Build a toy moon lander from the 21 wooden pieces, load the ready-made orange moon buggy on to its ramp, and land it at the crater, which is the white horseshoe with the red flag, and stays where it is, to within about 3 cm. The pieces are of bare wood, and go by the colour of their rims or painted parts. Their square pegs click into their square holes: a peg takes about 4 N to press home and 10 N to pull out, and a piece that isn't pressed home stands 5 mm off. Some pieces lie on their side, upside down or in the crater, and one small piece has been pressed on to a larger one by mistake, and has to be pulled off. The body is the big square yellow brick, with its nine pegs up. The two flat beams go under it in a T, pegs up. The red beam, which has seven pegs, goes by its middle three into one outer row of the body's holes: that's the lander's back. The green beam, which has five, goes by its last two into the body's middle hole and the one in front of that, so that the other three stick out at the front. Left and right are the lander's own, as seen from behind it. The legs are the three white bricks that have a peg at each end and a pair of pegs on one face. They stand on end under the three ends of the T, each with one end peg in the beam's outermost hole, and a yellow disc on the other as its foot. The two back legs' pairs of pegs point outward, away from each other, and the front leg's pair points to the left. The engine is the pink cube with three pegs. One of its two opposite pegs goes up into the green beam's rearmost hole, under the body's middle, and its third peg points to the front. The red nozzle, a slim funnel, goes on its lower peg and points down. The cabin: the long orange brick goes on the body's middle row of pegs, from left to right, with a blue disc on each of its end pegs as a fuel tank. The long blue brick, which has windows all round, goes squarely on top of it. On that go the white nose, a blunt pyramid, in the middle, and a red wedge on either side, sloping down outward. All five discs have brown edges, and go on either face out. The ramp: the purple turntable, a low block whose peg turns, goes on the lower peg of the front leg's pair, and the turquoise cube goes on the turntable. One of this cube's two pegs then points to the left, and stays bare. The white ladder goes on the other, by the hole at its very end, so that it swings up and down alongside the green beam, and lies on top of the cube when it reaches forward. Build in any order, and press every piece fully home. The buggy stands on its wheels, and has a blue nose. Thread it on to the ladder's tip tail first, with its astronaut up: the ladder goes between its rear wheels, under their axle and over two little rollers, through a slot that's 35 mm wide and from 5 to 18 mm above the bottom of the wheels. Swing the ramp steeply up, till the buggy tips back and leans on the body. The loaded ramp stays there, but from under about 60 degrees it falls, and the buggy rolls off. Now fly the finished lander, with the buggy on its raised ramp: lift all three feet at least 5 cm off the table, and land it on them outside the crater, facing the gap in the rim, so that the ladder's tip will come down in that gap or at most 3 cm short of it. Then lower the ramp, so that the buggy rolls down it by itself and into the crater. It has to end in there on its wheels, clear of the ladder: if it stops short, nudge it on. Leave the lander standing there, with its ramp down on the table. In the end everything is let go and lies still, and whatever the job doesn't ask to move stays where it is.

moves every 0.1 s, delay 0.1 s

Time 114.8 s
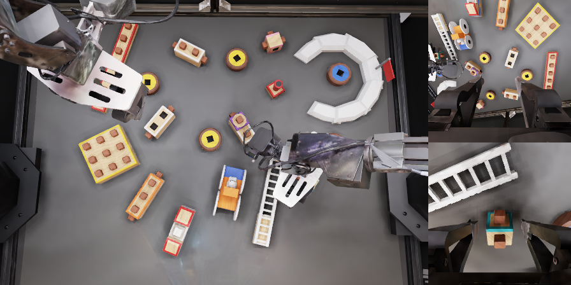C582 R554677252521597486447500416042 L470617275522597496410522537049

R500499500500500500460
R500499500500500500470
R500500500500500500470
R500500500500500500470
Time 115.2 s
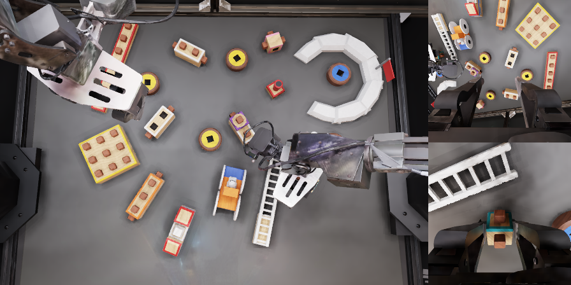C582 R554677252521597486447500416030 L470617275522597496410522537049

R499492501
R498483500
R502475508506501498490
R504470516512503497490
R507477530523506496490
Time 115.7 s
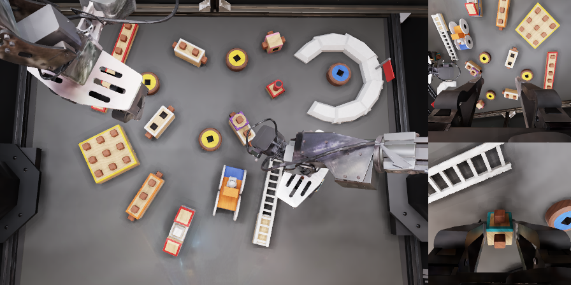C582 R556669254524597491445506417030 L470617275522597496410522537049

R508486541531508496490
R504490548536508499490
R502490551537508501490
R496488549537506505490
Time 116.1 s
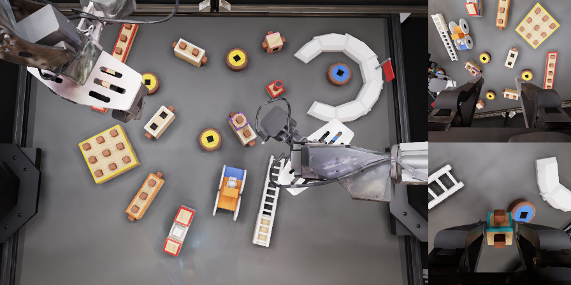C582 R557665268526593527436537433030 L470617275522597496410522537049

R492486548537505508490
R485482545536503512490
R480481542535501515490
R472480537533498519490
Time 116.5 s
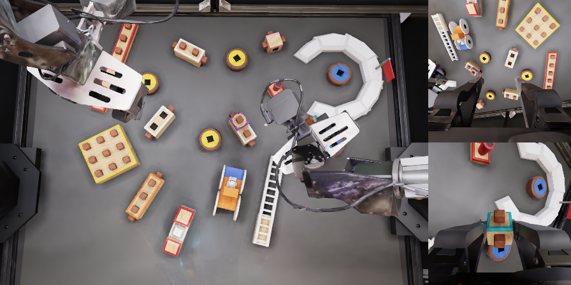C582 R553659284516577562424550458030 L470617275522597496410522537049

R467480532531496521490
R460483524527493524490
R457485517525490525490
R453487506521486526490
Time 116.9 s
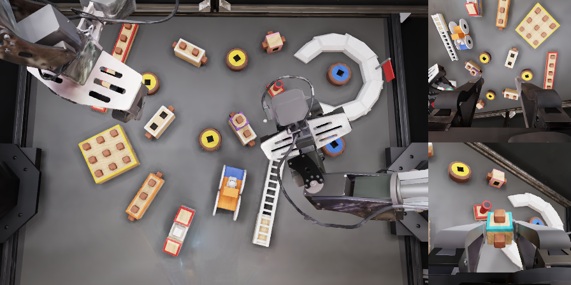C582 R540652292492553584412535469030 L470617275522597496410522537049

R451489498517483525490
R454493490512482523490
R458497486509482520490
R465503485505484515490
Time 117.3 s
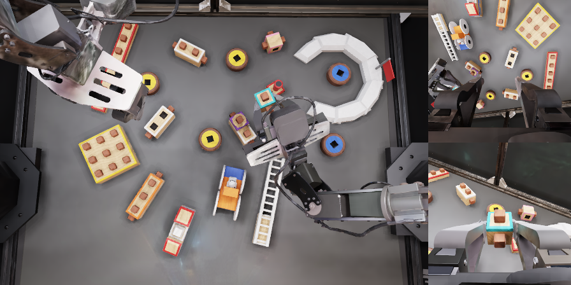C582 R524648289462533586411511456030 L470617275522597496410522537049

R472508485503487512490
R480515488502490508490
R487521490502493504490
R493521495502496501490
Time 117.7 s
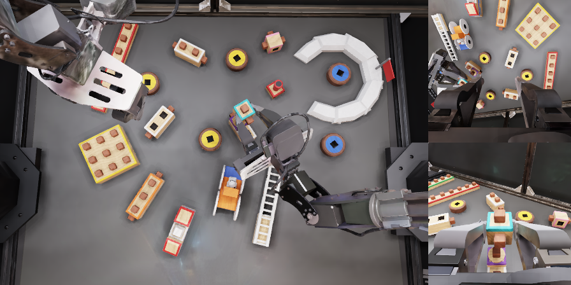C582 R516652285448527581416500446030 L470617275522597496410522537049

R498519498
R500516500
R500513500
R500508501
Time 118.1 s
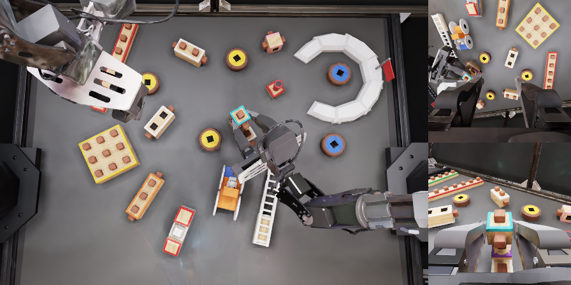C582 R516657284446526580417500444030 L470617275522597496410522537049

R500505501
R500504501
R500504501
R501503501
R500503501
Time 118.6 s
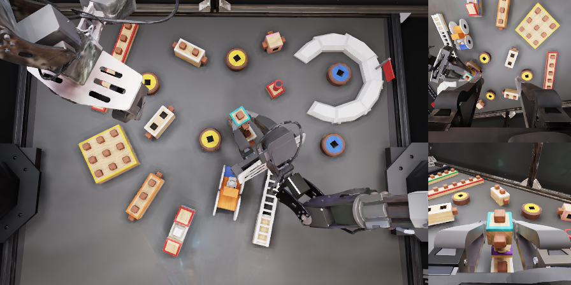C582 R516657284446526580417501444030 L470617275522597496410522537049

hold
R501502501
hold
hold
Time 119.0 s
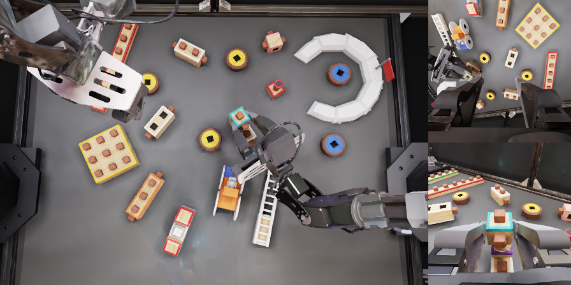C582 R516658284446525580417501444030 L470617275522597496410522537049

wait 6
R501500501
R502500503
R502500503
R501500502
hold
R500500502
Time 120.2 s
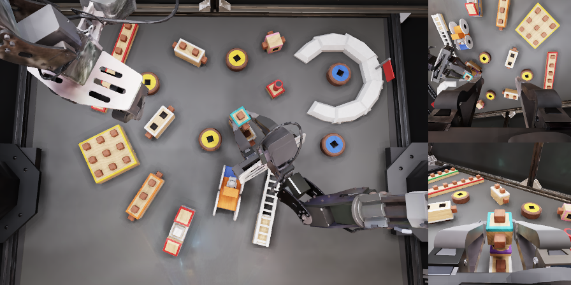C582 R516658284446525580417502444030 L470617275522597496410522537049

R501502502499501500490
R502504502
R502506502500501498490
R502507502
R502506502
R501505501
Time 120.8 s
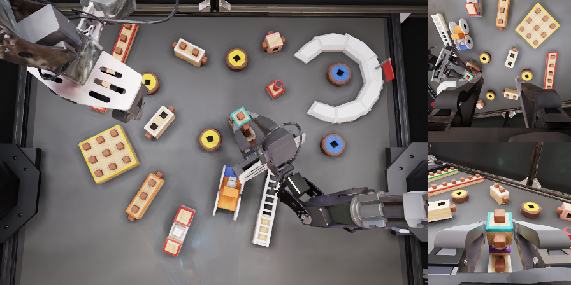C582 R516660284446526580417503444030 L470617275522597496410522537049

R501503501
R501502501
R500502501
R500501502
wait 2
R501507500498500499490
R502513498497500498490
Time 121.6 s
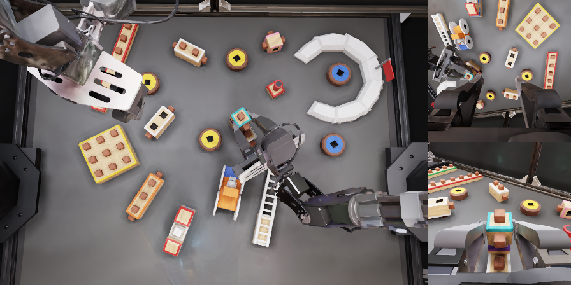C582 R517661284447526580417503444030 L470617275522597496410522537049

R502513498498500498490
R503514498498499498490
R503516497497499498490
R504518497497499497490
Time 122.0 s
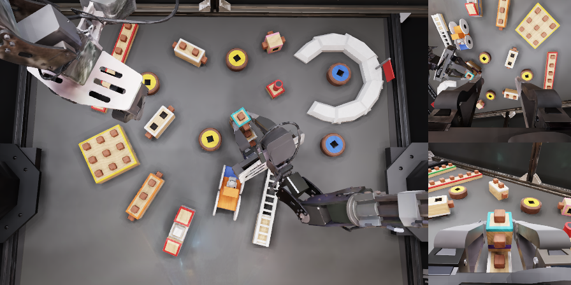C582 R516662284447527580417501444030 L470617275522597496410522537049

R504520496497499496490
R504519496497499496490
R504520496497499495490
R503514496498499497490
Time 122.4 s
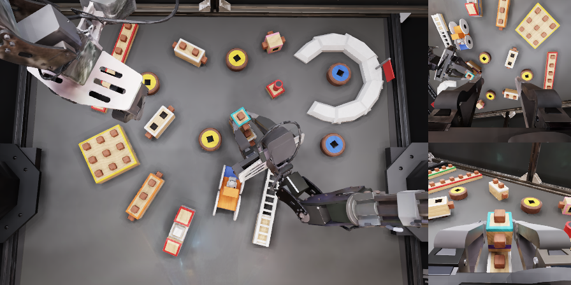C582 R516662285447526580417500445030 L470617275522597496410522537049

R501509497500499498490
R501510498
R502511497499499497490
R503511497498499497490
R503511497498499497490
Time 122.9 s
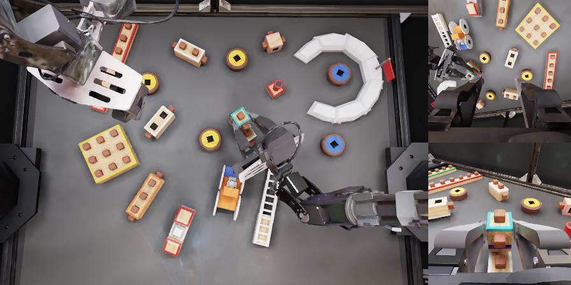C582 R516662285447526581417500445030 L470617275522597496410522537049

R502510497499499497490
R502510497499499497490
R502510497498499497490
R503511498498499497490
R503510497499499497490
R503511497498499497490
R502510497498499497490
R502511497498499497490
R502511497498499497490
R501505498499500499490
R499499499500500500490
R500499500500500500514
R499500499500500500509
R500501500500500500507
hold
R499498499
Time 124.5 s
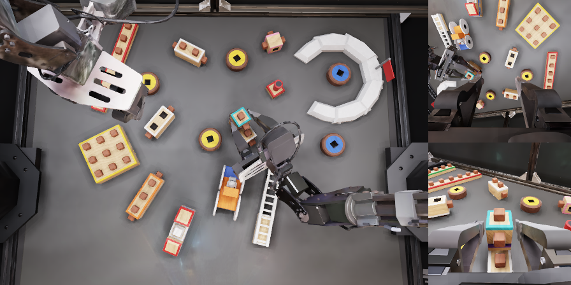C582 R517662285447526580417500445039 L470617275522597496410522537049

R499498499
R502495494501500500511 L500500500500500500505
R505491487501499500511 L500500501500500500505
R514482480501501499507
R520473474501502497500
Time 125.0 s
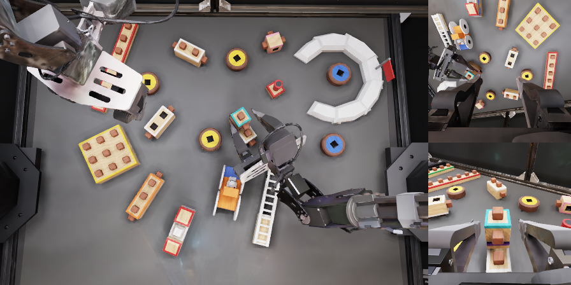C582 R519661283448526581416502446049 L470617275522597496410522537054

R529465481501506491500
R537461490501510486500
R541464497498511482500
R540469498495510480500
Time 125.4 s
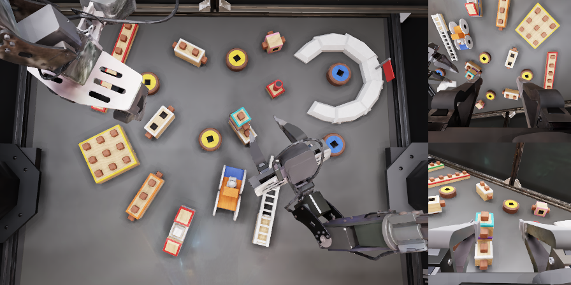C582 R533647279464534587413521456050 L470617275522597496410522537054

R536474494490507480500 L506501498499499501500
R534477489487504480500 L512504496
R532481483484500480500 L525507493496498503500
R532482478481497480500 L535510489495498504500
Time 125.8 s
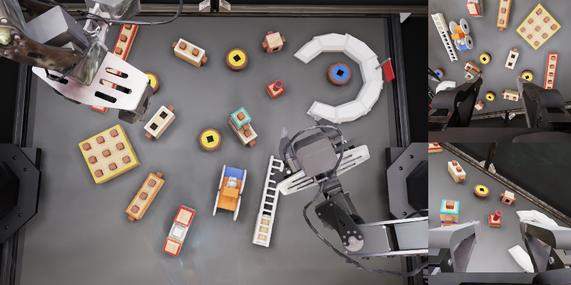C582 R545641278479551584419538457050 L474619275520598495409521535054

R529484472479491481500 L545518482493498506500
R527484468477488483500 L551522477492497507500
R524483464476483485500 L552527472492497508500
R522483461475480487500 L550530471492497508500
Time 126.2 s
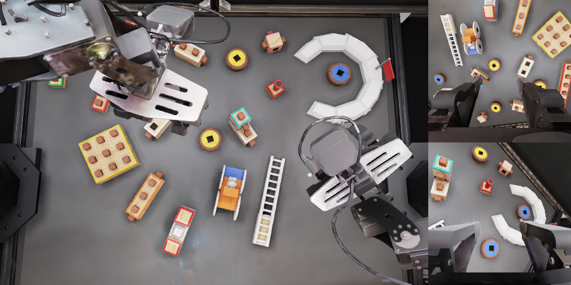C582 R557636269486574566437544436050 L490627268512598486406515529054

R519482460476477490500 L547533468493497508500
R517481460477475492500 L543535466494496509500
R513482465481477495500 L538538464494497509500
R509485470485480498500 L535539462495497508500
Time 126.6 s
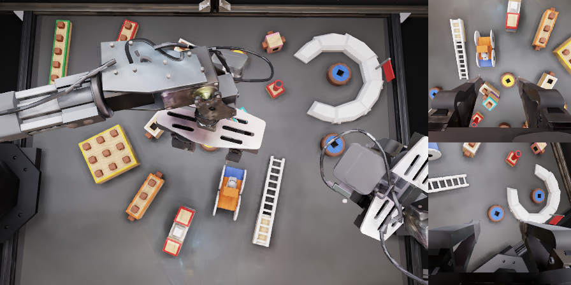C582 R565630257483590539464531412050 L505640258501598478403506524054

R505488477489485500500 L527537467496498506500
R502489481491487500500 L520535471497498505500
R499493488495492501500 L510529480
R497496493497496501500 L505525487
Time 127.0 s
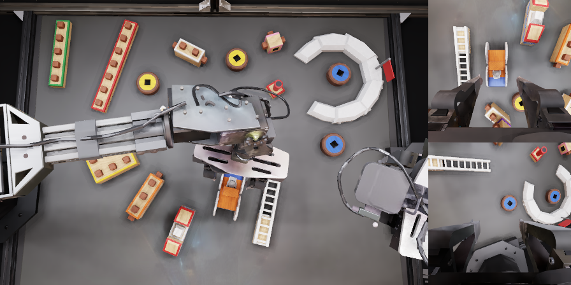C582 R568627252480594527478522405050 L512654248494596474402499521054

R495497496 L501518491
R495498496 L498516493
R495498497 L498508494
R495498497 L498503496
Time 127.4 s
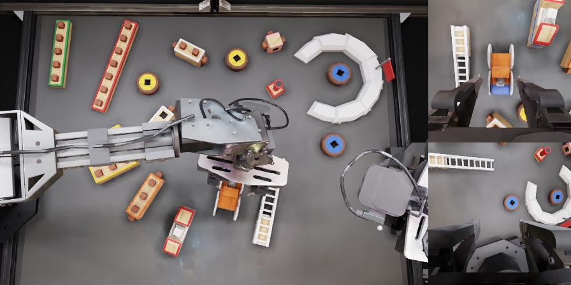C582 R568627251479594526479522405050 L513660247495596474402500520054

R495498497 L498500497
R497499498 L498499496
R498500499 L498499496
L498499497
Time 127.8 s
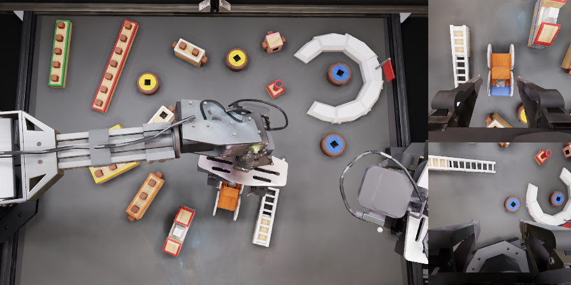C582 R567626251478594525479521404050 L513661246495596474402500520054

L499498498
L499497498
L500497499
L500497500
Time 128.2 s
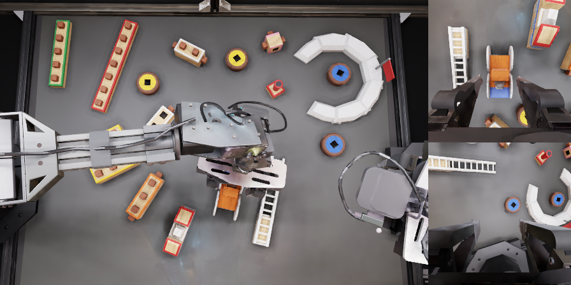C582 R567626251478594525479521404050 L512661246494596474402499521054

L500497500
L501496500
L501496500
L501497500
L501497500
L501497501
L501498500
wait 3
L500503499
L500507498
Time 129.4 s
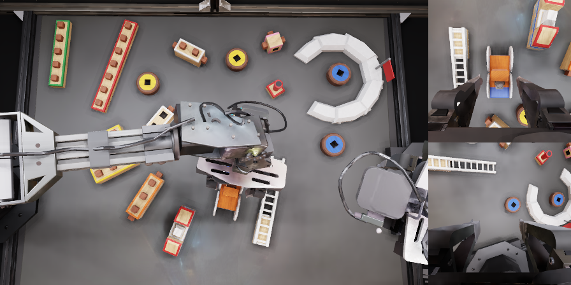C582 R567626250478594525479521404050 L513660246494596474402500520054

L499509498
L498511497
L498512497
L497511498
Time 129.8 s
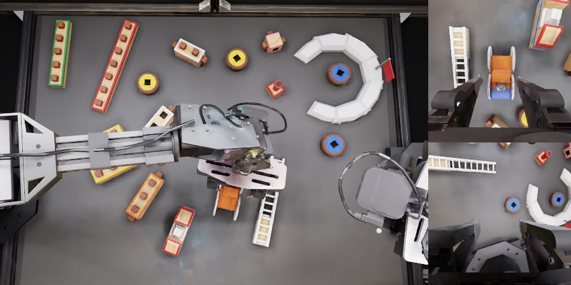C582 R567626250478594525479521404050 L513662245496597474402501520054

L497512497
L497511498
L497511498
L497509498
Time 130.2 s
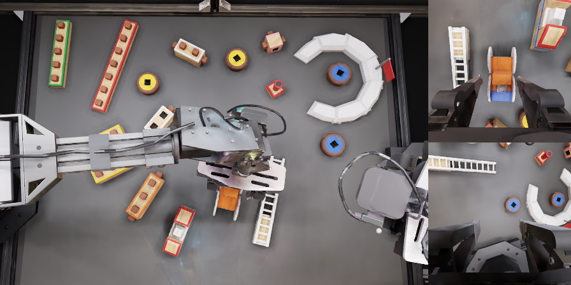C582 R567626250478594525479521404050 L513663244496597474402501520054

L496508499
L496508499
L497507499
L498506500
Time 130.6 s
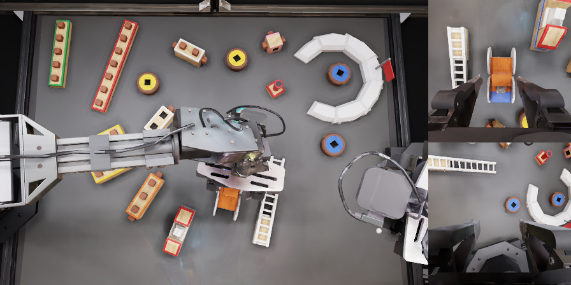C582 R567626250478594525479521404050 L513664244496597474402501520054

L498506499
L498506500
L498505500
L500504501
hold
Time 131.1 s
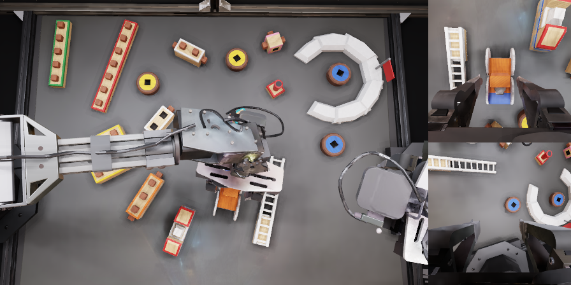C582 R567626250478594525479521404050 L512665244495596474402500520054

hold
hold
hold
hold
L500499500500501500460
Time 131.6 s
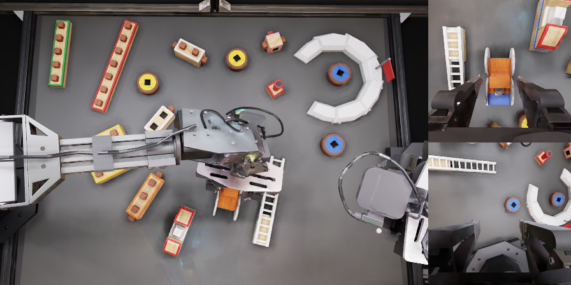C582 R567626250478594525479521404050 L512666244494596474402500520054

L500500499500501500460
L501498501500500499460
L501498501500500499471
L501499501500500499471
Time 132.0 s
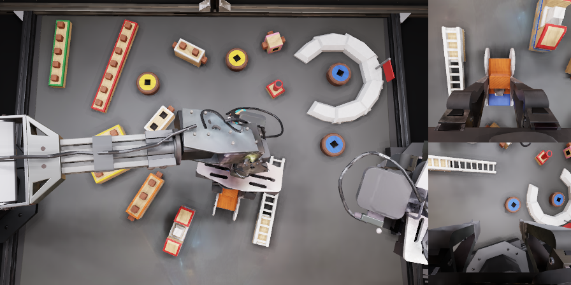C582 R567626250478594525479521404050 L512666244494596474402499521030

L501498500500500499471
L501491501
L501484500
L498469494501505499490
L494457490502509498490
L484453477502521496490
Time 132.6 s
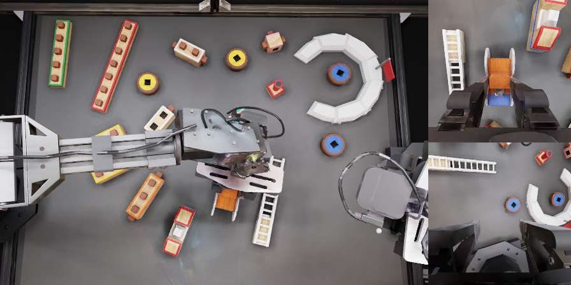C582 R567626250478594525479521404050 L511661243491596475403498525030

L476454468503530495490
L469462464504534496490
L464470464504535497490
L463473469503535497490
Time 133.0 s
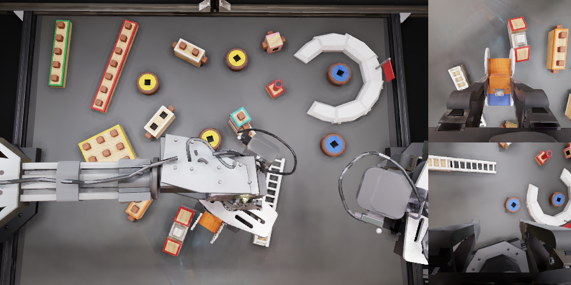C582 R567626250478594525479521404050 L500648230487598483425502566030

L462475473503535498490
L461478476503535498490
L460480477503535499490
L460485481503535499490
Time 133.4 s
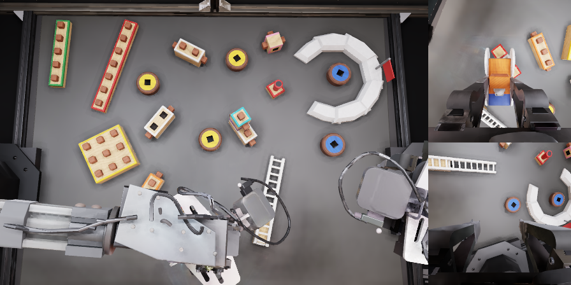C582 R567626250478594525479521404050 L489642222484598491456501590030

L460489483503535499490
L460496485503535500490
L461501487503535500490
L461508490503534501490
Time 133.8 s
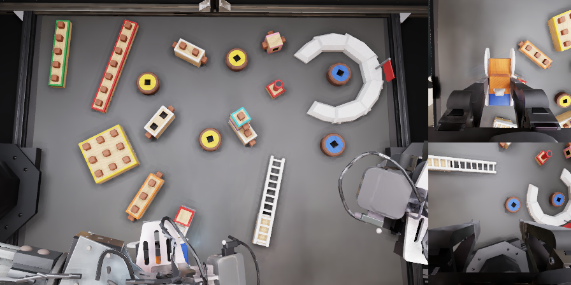C582 R567626250478594525479521404050 L476640216482598501501499600030

L461512493503534501490
L462515495503535502490
L462517497503535502490
L463517500502533502490
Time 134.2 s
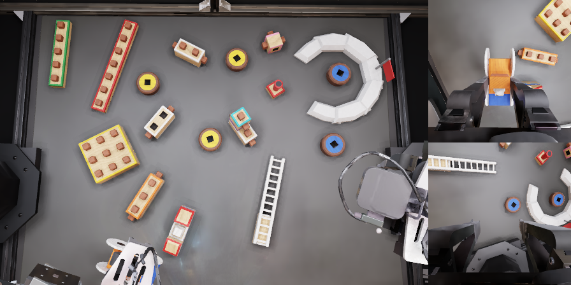C582 R567626250478594525479521404050 L463645213483598511544498590030

L465517501502533503490
L469516504503529503490
L472516505503526503490
L476518506502522503490
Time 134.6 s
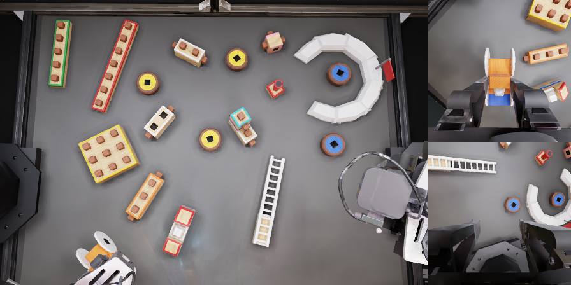C582 R567626250478594525479521404050 L453650213485597518575499567030

L480520506502519503490
L486523505502513502490
L489524504502509502490
L493522503501504501490
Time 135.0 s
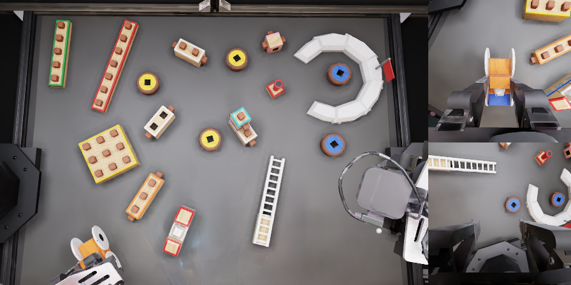C582 R567626250478594525479521404050 L448657213488597521586500551030

L495521504
L496518504502500502490
L496515504502500502490
L496510504502500502490
